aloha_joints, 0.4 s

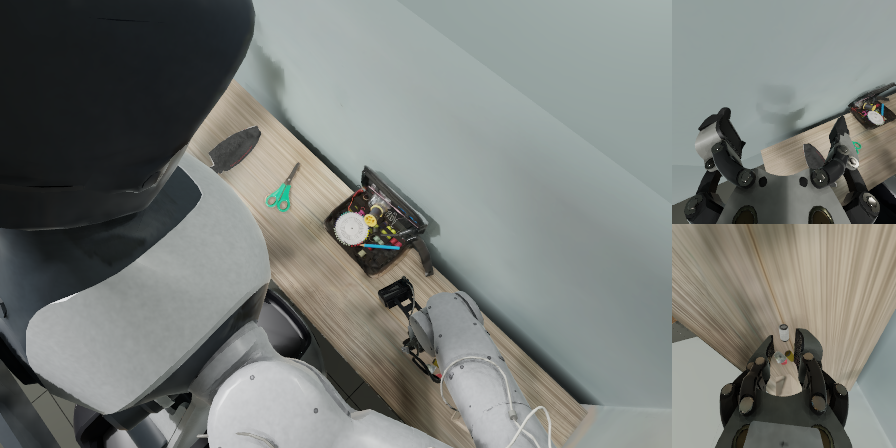R joints 15 -23 -52 -115 -35 -13 47, 265 -322 31, 0 0 -100, 97 -26 0, 28. L joints 96 -72 -149 -118 14 -50 -70, 353 448 356, 90 -37 -25, -38 -92 -1, 121. Camera 66 -265 994, 24 25 -94, 72 -69 0
[1.681, -1.257, -2.593, -2.065, 0.244, -0.867, -1.223, 1.00, 0.260, -0.403, -0.915, -1.999, -0.612, -0.229, 0.825, 0.23]

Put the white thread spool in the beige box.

[1.681, -1.257, -2.593, -2.065, 0.244, -0.867, -1.223, 1.00, 0.229, -0.424, -0.918, -1.973, -0.623, -0.215, 0.797, 0.22]
